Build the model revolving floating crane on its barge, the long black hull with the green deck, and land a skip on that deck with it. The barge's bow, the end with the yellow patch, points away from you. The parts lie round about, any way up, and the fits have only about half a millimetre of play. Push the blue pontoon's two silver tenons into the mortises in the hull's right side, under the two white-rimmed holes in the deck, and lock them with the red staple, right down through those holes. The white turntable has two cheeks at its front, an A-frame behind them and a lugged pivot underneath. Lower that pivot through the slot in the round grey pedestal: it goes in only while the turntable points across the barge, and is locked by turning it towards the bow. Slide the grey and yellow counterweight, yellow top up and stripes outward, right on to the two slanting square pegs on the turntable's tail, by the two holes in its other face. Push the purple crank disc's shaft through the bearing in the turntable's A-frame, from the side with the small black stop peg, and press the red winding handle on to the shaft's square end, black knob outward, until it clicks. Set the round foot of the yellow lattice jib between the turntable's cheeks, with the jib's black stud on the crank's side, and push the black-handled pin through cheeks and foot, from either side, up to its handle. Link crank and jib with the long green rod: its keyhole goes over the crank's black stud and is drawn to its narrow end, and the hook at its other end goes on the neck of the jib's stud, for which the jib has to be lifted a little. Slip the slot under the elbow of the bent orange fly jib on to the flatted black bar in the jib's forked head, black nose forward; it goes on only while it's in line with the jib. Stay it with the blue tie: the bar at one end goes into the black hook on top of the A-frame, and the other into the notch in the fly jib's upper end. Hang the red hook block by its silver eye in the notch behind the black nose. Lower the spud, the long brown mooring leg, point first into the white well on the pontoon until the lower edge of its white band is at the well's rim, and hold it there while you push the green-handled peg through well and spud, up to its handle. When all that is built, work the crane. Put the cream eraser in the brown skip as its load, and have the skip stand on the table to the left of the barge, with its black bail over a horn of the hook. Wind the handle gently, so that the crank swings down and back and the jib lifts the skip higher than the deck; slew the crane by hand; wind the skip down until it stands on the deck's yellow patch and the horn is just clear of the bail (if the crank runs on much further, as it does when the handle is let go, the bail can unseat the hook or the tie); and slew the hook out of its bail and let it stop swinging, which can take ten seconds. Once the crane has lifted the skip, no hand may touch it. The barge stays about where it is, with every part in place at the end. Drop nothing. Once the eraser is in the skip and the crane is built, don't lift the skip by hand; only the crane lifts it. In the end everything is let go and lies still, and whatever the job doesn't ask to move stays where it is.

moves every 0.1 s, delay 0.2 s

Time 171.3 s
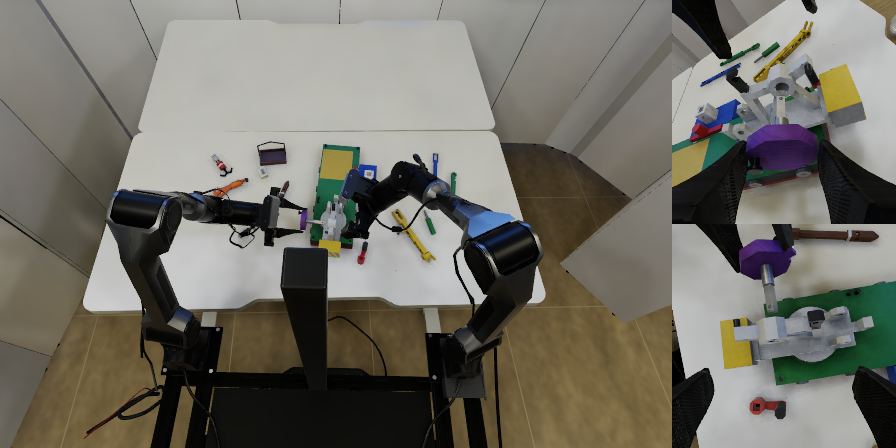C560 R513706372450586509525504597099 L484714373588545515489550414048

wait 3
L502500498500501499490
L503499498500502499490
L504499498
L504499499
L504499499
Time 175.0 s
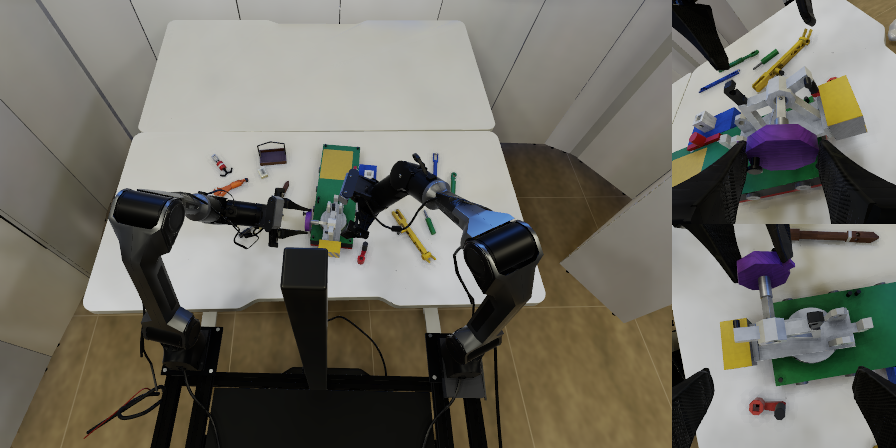C560 R513706372450586509525504597099 L487713372589544513489549414048

hold
hold
L502500500
L505500500
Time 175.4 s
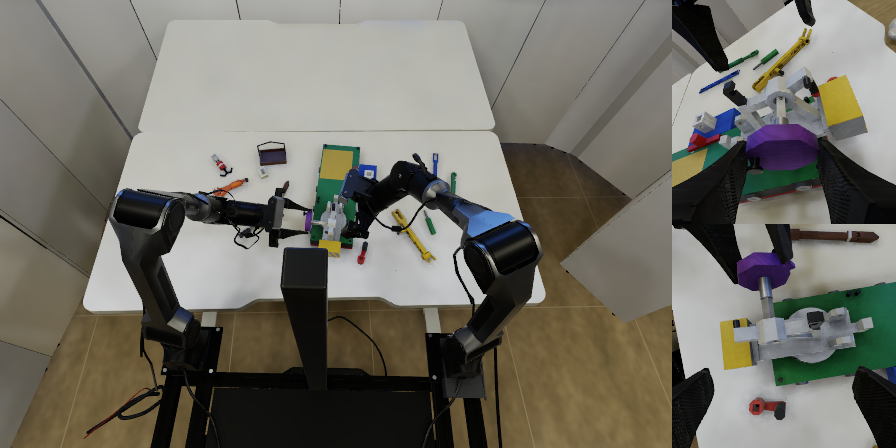C560 R513706372450586509525504597099 L487713372589544513488550414048

L506500500
L507499500
L508499500
L507499500
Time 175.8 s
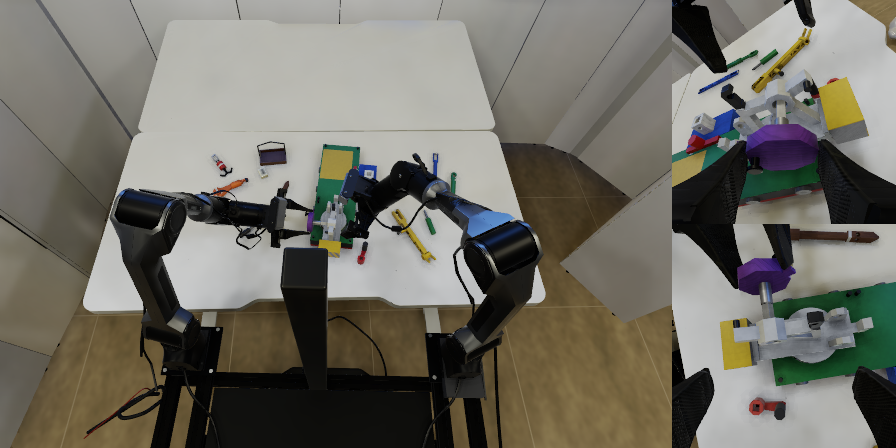C560 R513706372450586509525504597099 L489713372589544513488550414048

L507499500
L508499500
L507500501
L505500501
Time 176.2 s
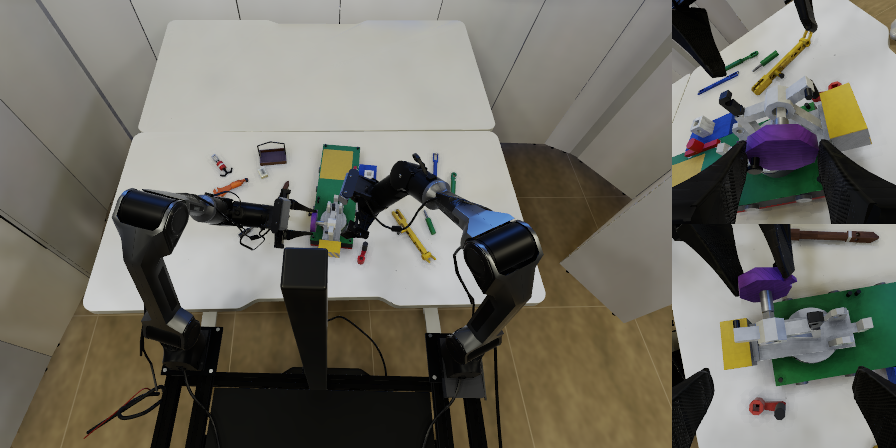C560 R513706372450586509525504597099 L491713371589544514489550414048

L504500501
L504500501
L504500501
L504500501
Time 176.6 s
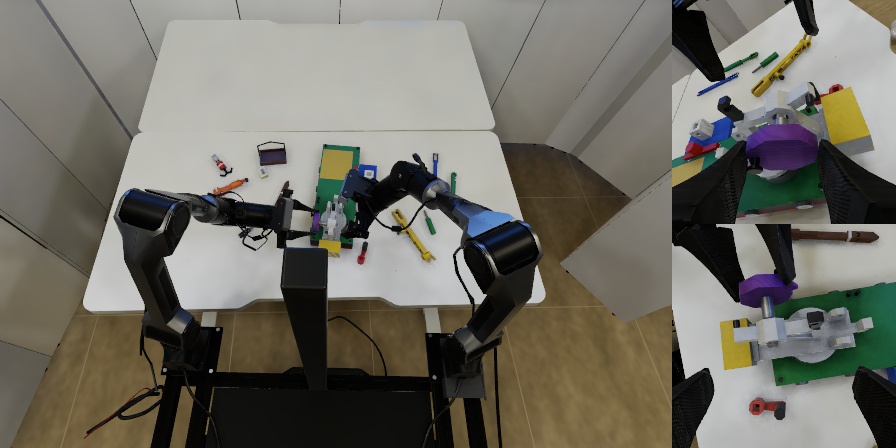C560 R512706372450586509525504597099 L492713371589544514489550414048

L504499501
L505499501
L504500501
L503500500
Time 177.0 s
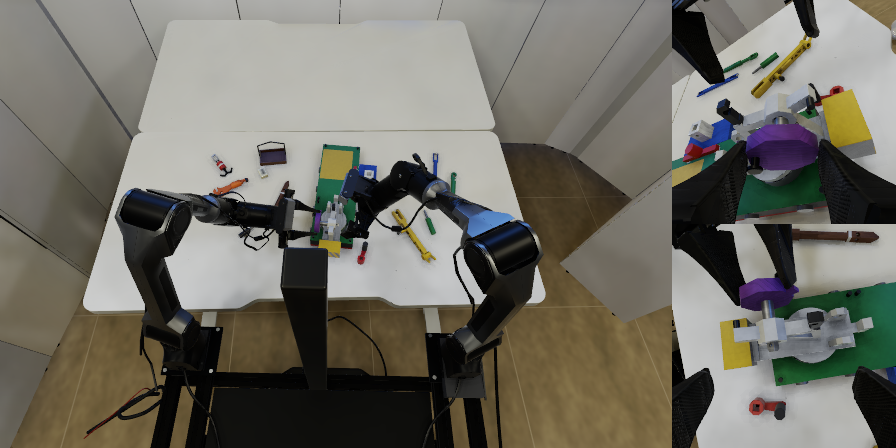C560 R512706372450586509525504597099 L493713371589544514488550414048

hold
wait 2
L504499500
L506499499500500499490
L507499499
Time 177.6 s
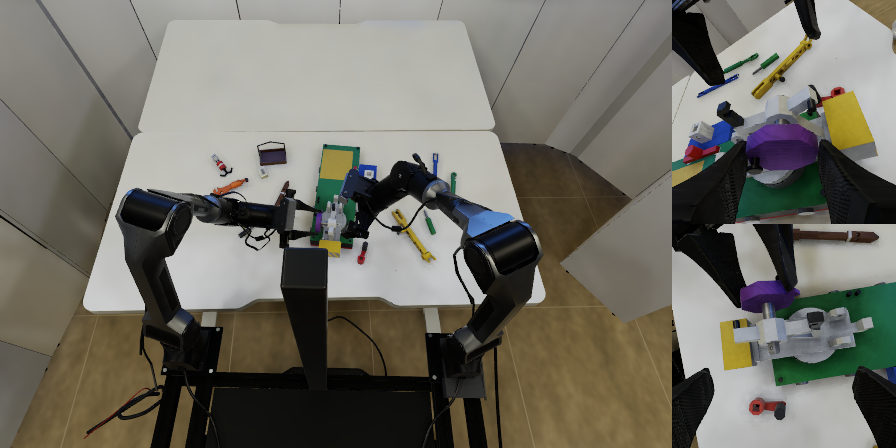C560 R512706372450586509525504597099 L494713371589544514489550414048

L508499499
L509499499
L510500499
L507500500
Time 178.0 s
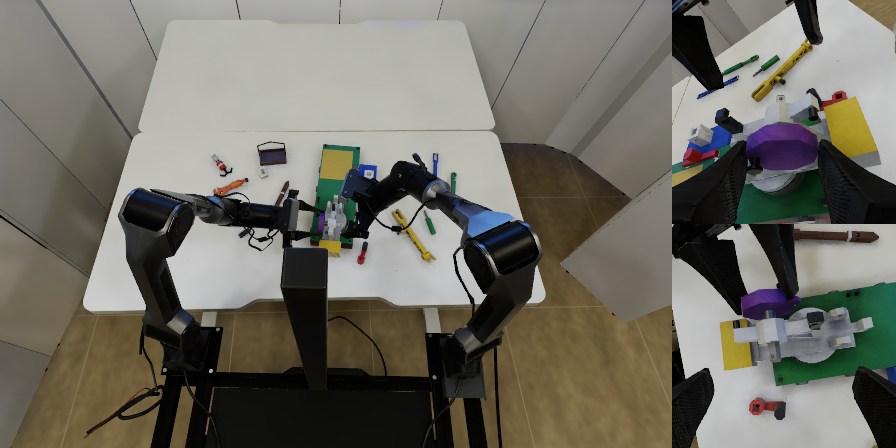C560 R512706372450586509525504597099 L496713371589544514489550414048

L504500500
hold
hold
hold
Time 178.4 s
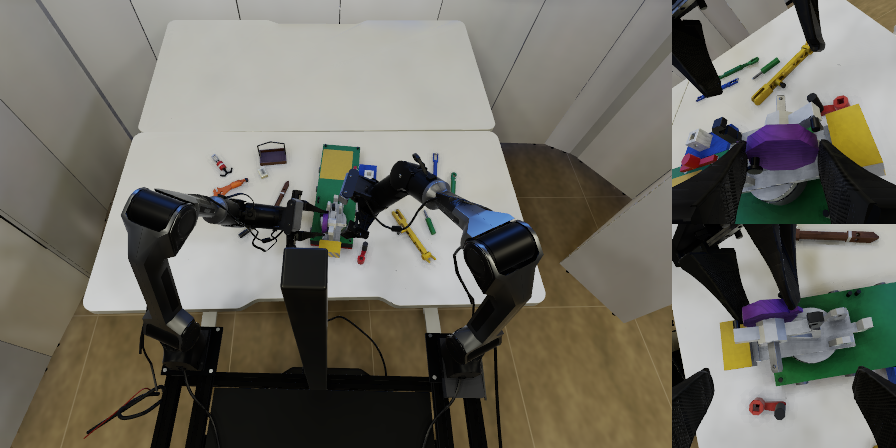C560 R512706372450586509525504597099 L498713371589544514489550414048

R503501495500497497500
R505502490500495493500
R510506483502492487500
R515508479503489482500
R521510477506486478500
R526512474508483475500
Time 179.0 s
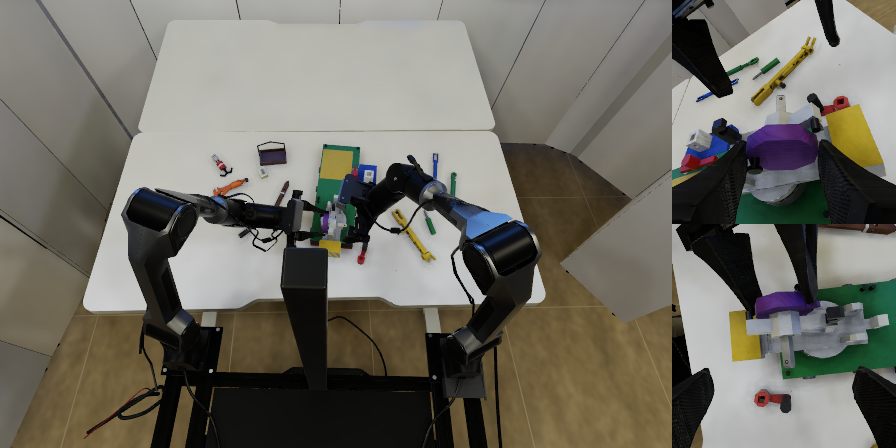C560 R513707368456590506518503598099 L498713371589544514489550414048

R527514474510480474489
R527515475511479474489
R525515478512477475482
R523514480512476475487
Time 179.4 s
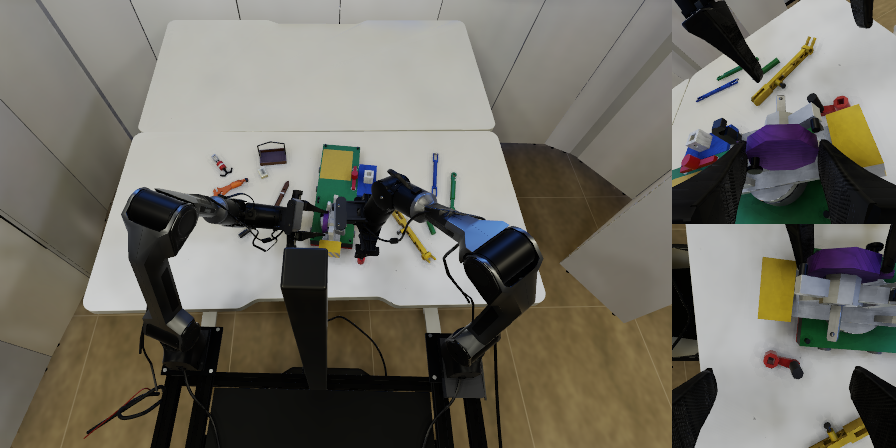C560 R518711360480598506496493600092 L498713371589544514489550414048

R520514483512474476482
R518514485512474477488
R515513488512474478483
R513513491513473479488
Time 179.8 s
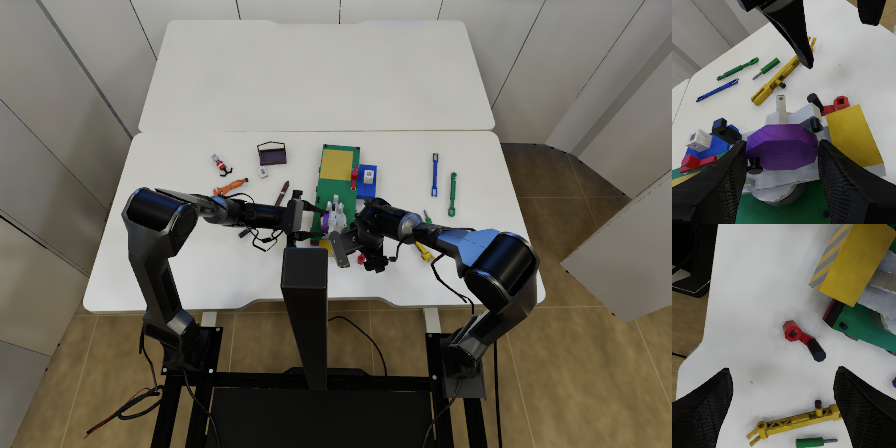C560 R523717352503599515464487593068 L498713371589544514489550414048

R510513494513473479482
R509514496513473479487
R504513498514473480490
R501512500515472480500
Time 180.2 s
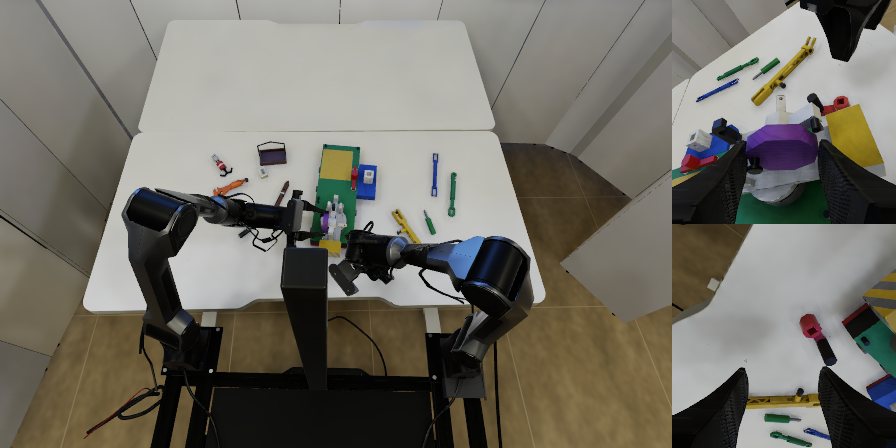C560 R526721348518593531435488575045 L498713371589544514489550414048

R496511502516472482500
R493510504516473484500
R491510505515476487500
R490510506514478489500
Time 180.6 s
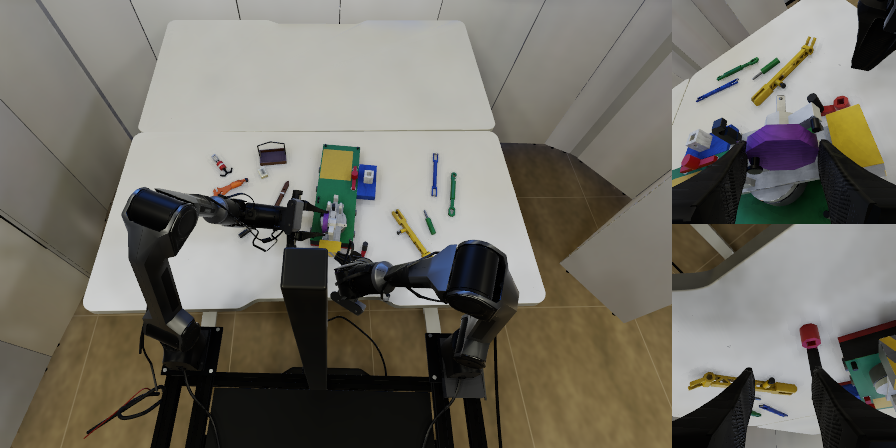C560 R524725347523583551413494548039 L498713371589544514489550414048

R495513511510485493500
R500516516506490496500
R502512513503495498500
R503508507501497499500
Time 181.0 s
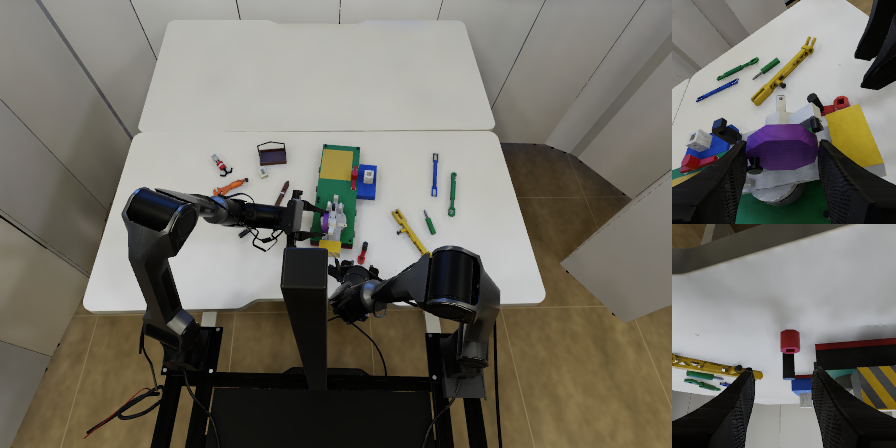C560 R520729348519573566404500528039 L498713371589544514489550414048

R503504503
R504503502
R504503501
R504503501
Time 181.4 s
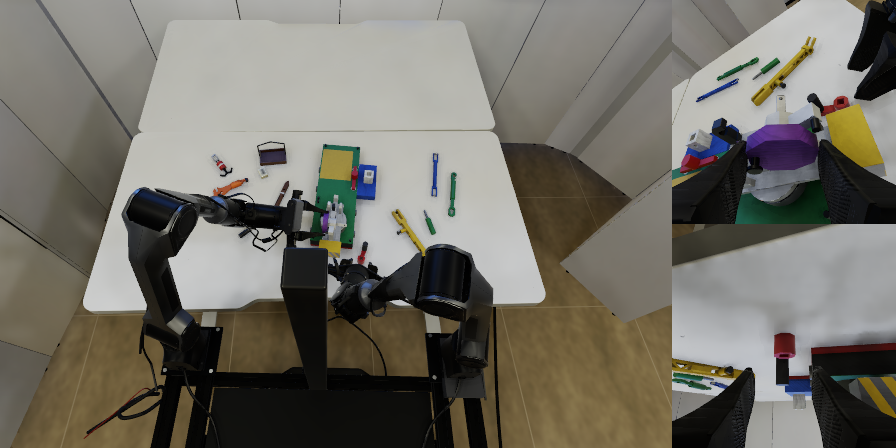C560 R520730351517572568403500525039 L498713371589544514489550414048

R503502501
R502501501
hold
hold
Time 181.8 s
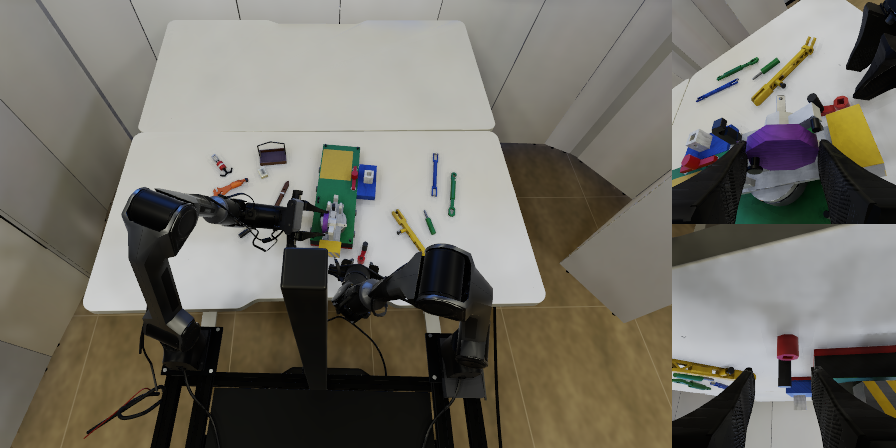C560 R521731351517572568403500524039 L498713371589544514489550414048

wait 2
R501506506
R502511511
R501511512
R501510511
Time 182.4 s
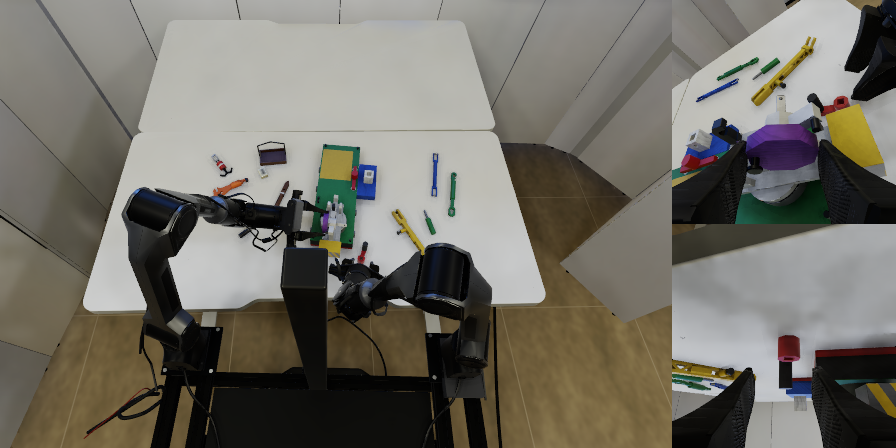C560 R521732352517572568403501524039 L498713371589544514489550414048

R500509510
R499508509
R499507508
R498505506
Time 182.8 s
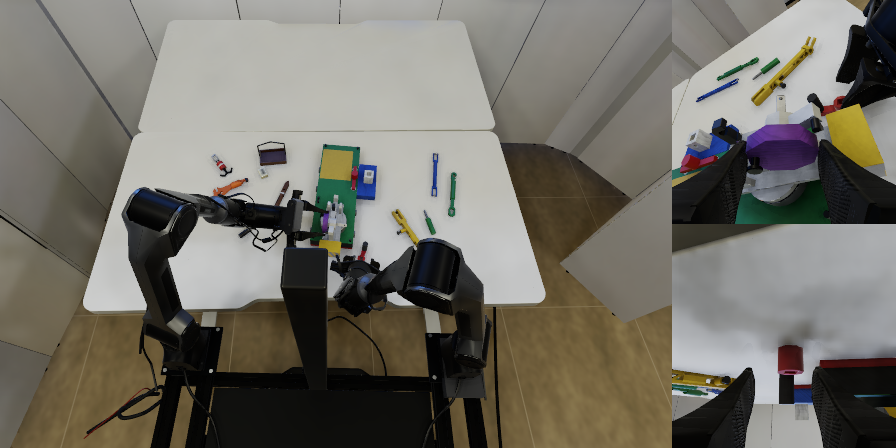C560 R522736355518572568403501524039 L498713371589544514489550414048

R498504506
R498505507
R497505507501500501500
R497503505
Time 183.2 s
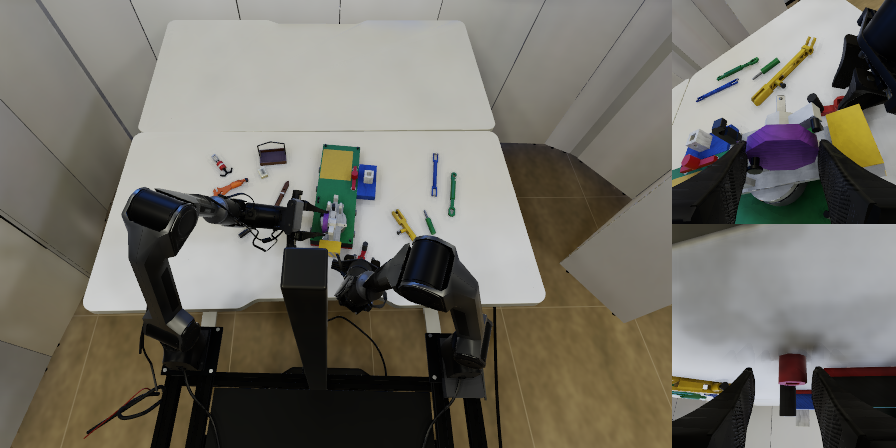C560 R523738357518572567403502524039 L498713371589544514489550414048

R496500503
R495498502501500502471
R496498502501500501471
R496499502501500501484
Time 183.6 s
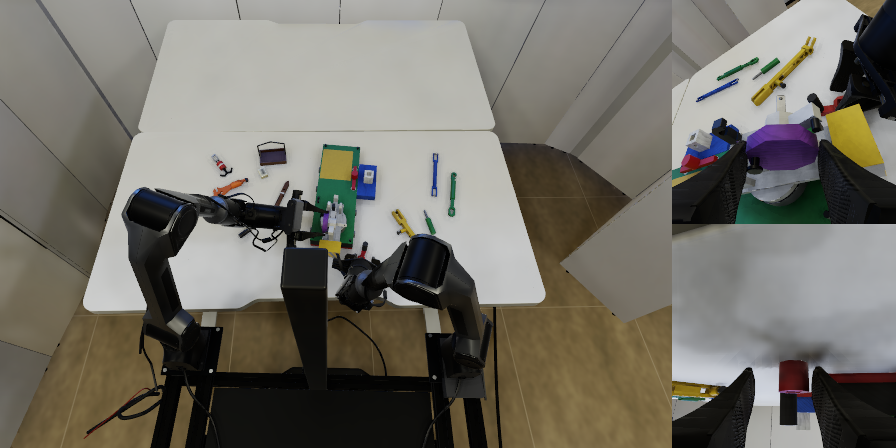C560 R523739358518571568403501524025 L498713371589544514489550414048

R496499501501500501490
R496499501501500501490
R497498501500500501490
R498499501
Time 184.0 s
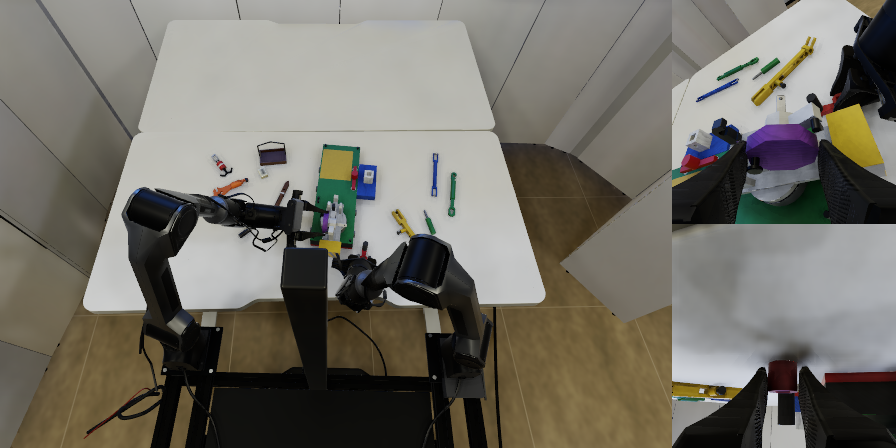C560 R523739359517571568403501524020 L498713371589544514489550414048

hold
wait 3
R501487500
R502475500499501501490
R503475501496504508490
